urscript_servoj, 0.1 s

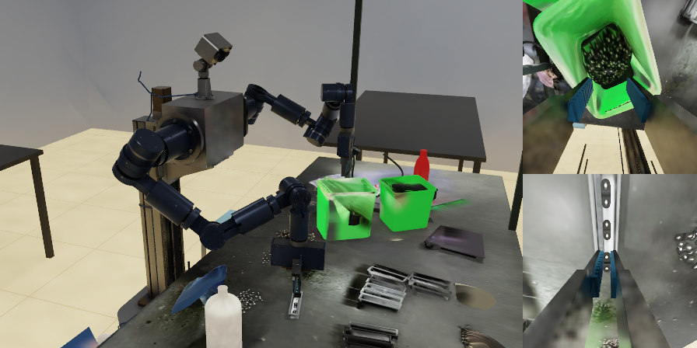R joints 142 -101 55 65 23 -113 -62, 515 -250 47, -1 0 -100, -98 -22 1, 8. L joints -153 -84 141 -92 -59 123 -74, 519 271 262, 1 0 -100, 12 -99 1, 41. Torso joints 529. Base. Camera 940 -1519 911, -37 86 -34, 92 39 0
servoj([2.4732, -1.7693, 0.9535, 1.1379, 0.4021, -1.9765, -1.0851]) # right
rq_move(232) # right
servoj([-2.6781, -1.4725, 2.4533, -1.6016, -1.0260, 2.1434, -1.2916]) # left
rq_move(142) # left
set_torso([0.529])
set_base([0.000, 0.000, 0.0000])

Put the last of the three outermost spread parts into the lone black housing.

servoj([2.4680, -1.7668, 0.9535, 1.1358, 0.4021, -1.9642, -1.0900]) # right
rq_move(249) # right
rq_move(144) # left
set_base([0.000, 0.000, 0.0004])
